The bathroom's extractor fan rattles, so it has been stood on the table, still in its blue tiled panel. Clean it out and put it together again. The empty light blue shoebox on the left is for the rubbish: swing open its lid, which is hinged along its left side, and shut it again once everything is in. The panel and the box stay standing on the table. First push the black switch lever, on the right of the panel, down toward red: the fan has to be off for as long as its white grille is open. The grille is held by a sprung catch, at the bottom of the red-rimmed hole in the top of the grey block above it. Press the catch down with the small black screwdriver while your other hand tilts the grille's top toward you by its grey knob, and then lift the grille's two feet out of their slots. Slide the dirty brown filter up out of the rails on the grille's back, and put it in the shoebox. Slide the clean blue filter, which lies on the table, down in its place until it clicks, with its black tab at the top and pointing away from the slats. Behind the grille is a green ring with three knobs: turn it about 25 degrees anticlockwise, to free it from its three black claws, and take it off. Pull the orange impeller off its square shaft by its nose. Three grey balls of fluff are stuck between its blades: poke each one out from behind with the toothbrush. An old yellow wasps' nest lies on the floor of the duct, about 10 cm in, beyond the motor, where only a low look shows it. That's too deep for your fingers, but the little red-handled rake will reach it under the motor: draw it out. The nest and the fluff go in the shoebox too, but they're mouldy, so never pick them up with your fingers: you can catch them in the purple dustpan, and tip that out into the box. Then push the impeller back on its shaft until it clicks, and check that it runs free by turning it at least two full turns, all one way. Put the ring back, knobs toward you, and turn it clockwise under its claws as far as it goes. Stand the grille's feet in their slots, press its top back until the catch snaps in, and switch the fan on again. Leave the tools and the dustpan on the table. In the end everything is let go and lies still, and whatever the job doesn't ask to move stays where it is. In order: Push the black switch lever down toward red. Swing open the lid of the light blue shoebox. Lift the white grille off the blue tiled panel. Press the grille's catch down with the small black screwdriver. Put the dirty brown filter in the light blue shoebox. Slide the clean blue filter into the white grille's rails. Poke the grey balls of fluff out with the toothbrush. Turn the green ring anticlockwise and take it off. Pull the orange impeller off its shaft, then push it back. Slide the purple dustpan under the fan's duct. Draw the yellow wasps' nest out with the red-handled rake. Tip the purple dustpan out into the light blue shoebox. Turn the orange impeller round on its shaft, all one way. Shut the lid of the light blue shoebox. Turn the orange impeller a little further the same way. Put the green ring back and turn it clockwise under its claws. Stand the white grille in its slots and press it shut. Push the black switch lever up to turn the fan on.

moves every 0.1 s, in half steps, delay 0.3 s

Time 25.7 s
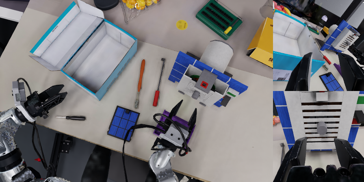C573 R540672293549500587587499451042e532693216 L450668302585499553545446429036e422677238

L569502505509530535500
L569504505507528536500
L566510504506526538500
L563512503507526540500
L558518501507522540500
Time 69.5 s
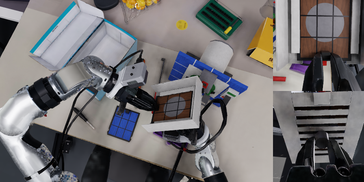C573 R525645283445426538479468408018e561675221 L513649285584543466480466408011e439625273

L465526499
L461530498
L452536499
L441544497
L435550498
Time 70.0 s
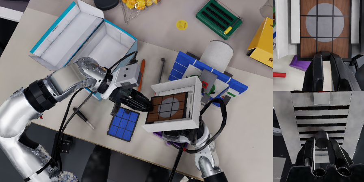C573 R525645283445425538480468407018e561675221 L509651285584542465479466408011e436626272

L432554496
L455540496
L455538496
L450538494
L460532492
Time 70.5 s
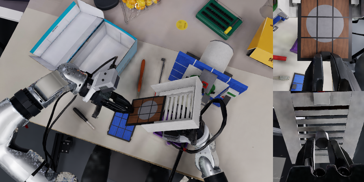C573 R525645283445425537480469407018e561675221 L496660286584542467480467408011e428630267

L483516494
L490508513500492511490
L483512533497480520490
L474516553496468527490
L470516561496464529490
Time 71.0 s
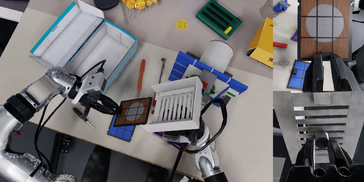C573 R525645283445425537479469407018e561675221 L489665286584543467480467408011e425632264

L468514562498464529490
L466512562499464530490
L466512562498464529490
L466510562500462528490e512502515
L464510561500462528490e513502516
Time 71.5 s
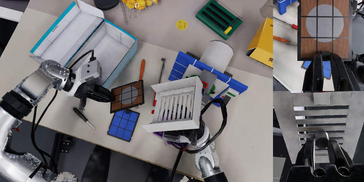C573 R525645283445425538479468407018e561675221 L483668297580558485508465407011e426631265

L466504562503464529490
L468500562505464528490
L464504561505462528490
L460506558503462529490
L460506558503462529490
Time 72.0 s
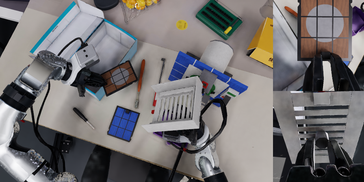C573 R525645283445425538479468407018e561675221 L477671310567574504539469413011e429630268

L462510556503462529490
L461512554501462530490
L466516550502462532490
L469518547500462532490
L481538533498468529490
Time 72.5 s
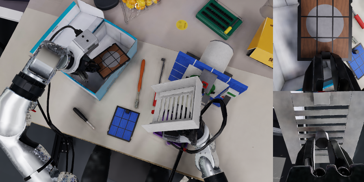C573 R525645283445425538479468407018e561675221 L470672322547586520565482426011e437628273

L482558524498472527490
L489568511499484515490
L497558508502492506490
L498548507
L506528504
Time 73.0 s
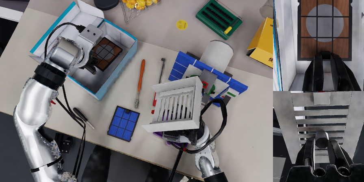C573 R525645283445425538479468407018e561675221 L467681329522594527582497442011e446630279

L504522505
L503522503
L499524503
L503518501
L503514503
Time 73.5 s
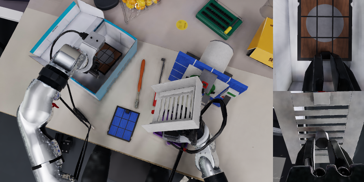C573 R525645283445425538479468407018e561675221 L466691330521594528583498445011e445635280

L501514502
L501514502
L501514502
L501510502
L503504501
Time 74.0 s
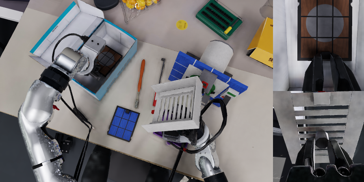C573 R525645283445425538479468407018e561675221 L466695330521594528583498445011e445638280

hold
hold
hold
L501500502501502502519
L501500502501502502519
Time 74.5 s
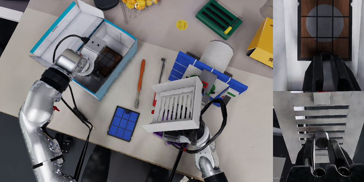C573 R525645283445425538479468407018e561675221 L466697330521594528583498445011e445639280

L498498501501500502515
L494498502
L494498502
L496498501
L496498501
